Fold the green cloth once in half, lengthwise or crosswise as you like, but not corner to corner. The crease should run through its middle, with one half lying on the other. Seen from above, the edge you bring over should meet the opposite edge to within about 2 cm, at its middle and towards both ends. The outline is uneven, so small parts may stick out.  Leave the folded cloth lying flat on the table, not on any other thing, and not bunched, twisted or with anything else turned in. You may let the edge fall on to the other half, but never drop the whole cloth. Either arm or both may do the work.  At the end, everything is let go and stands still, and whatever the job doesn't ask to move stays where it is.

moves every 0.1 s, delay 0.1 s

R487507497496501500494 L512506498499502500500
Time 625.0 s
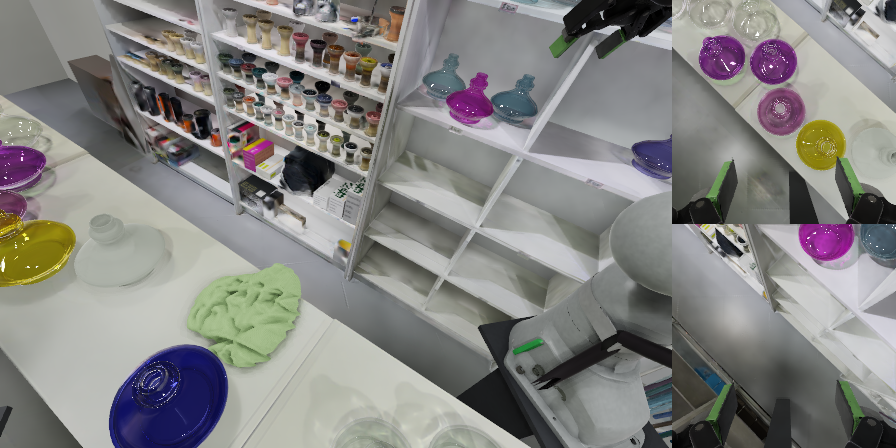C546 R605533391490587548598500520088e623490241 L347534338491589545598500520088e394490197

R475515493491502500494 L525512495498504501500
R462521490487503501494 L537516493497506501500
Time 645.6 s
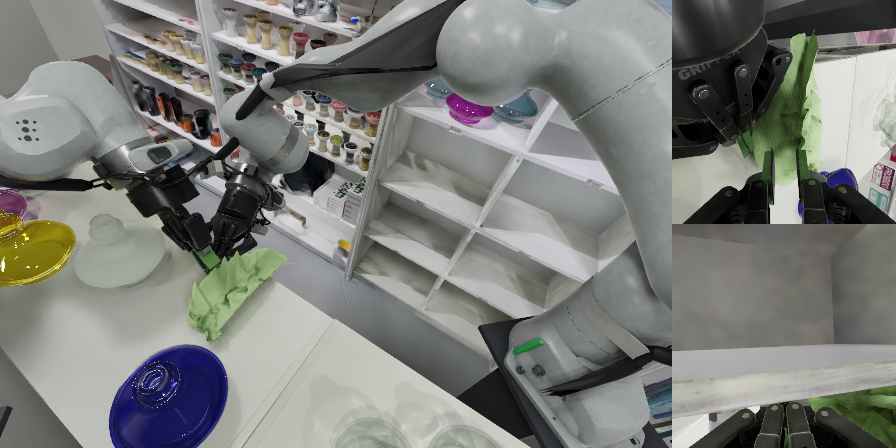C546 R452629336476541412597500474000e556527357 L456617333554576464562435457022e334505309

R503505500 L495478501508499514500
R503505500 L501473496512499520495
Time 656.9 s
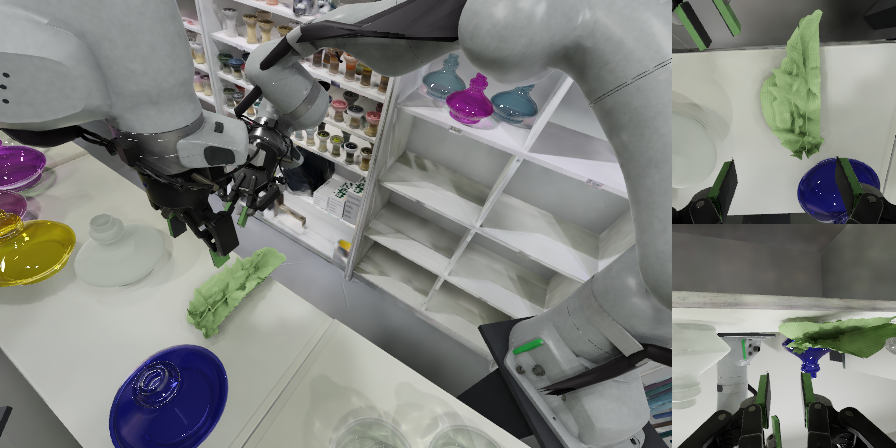C546 R460613356476542412596500474030e563521361 L458596325501600499583499444088e368469281

hold
hold
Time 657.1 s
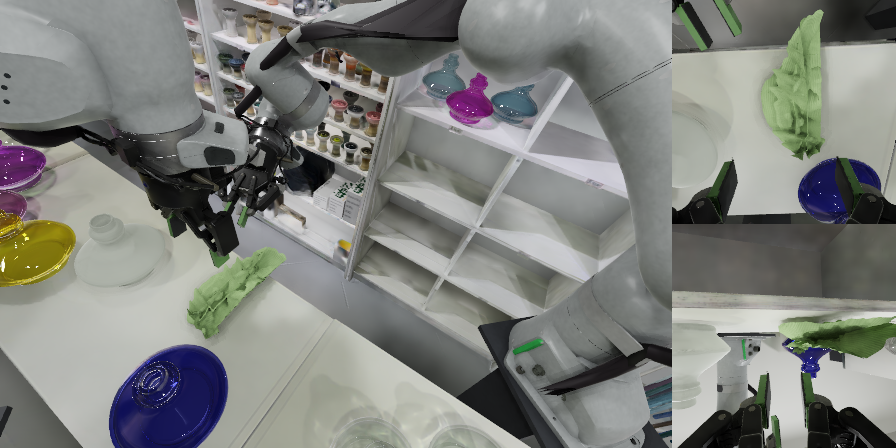C546 R460613356476542412596500474030e563521361 L458596325500600499583499444088e368469281

hold
hold
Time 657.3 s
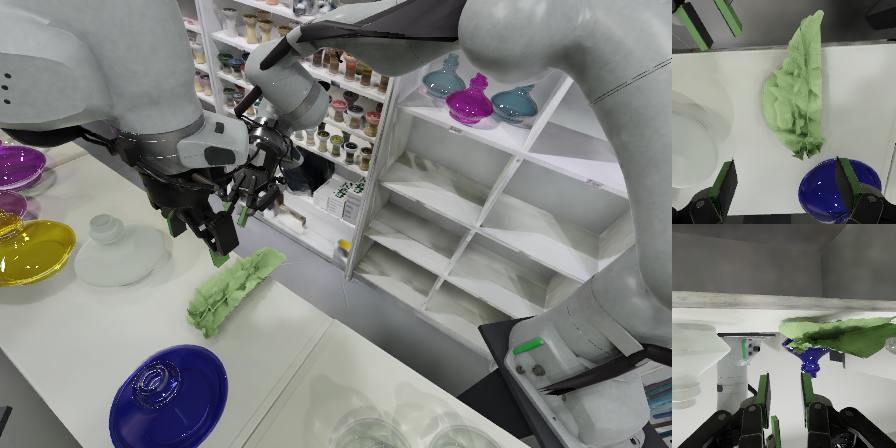C546 R460613356476542412596500474030e563521361 L458596325500600499583499444088e368469280

hold
hold
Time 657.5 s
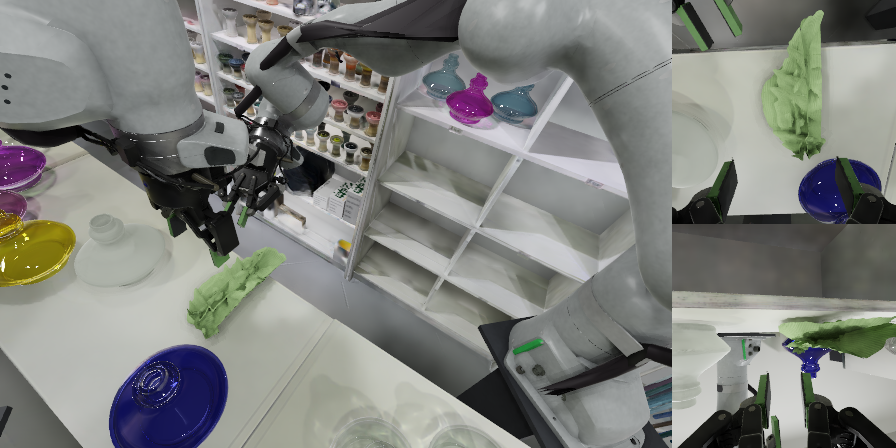C546 R460613356476542412596500474030e563521361 L458596325500600499583499444088e368469280

hold
hold
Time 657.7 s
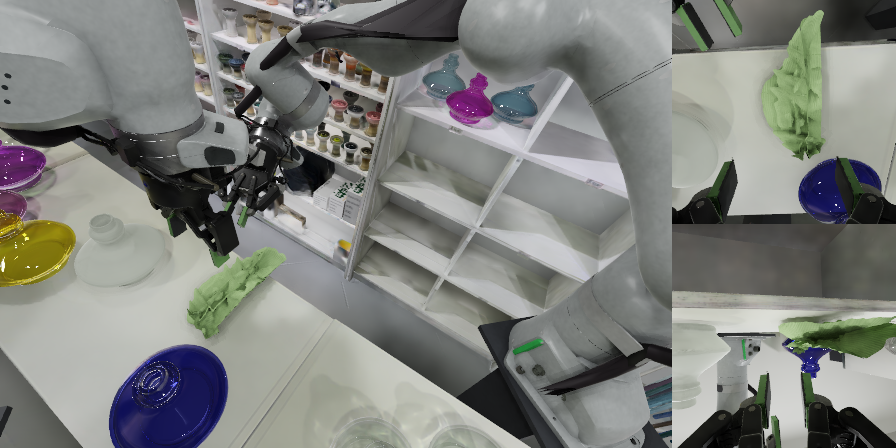C546 R460613356476542412596500474030e563521361 L458596325500600499583499443088e368469280

done
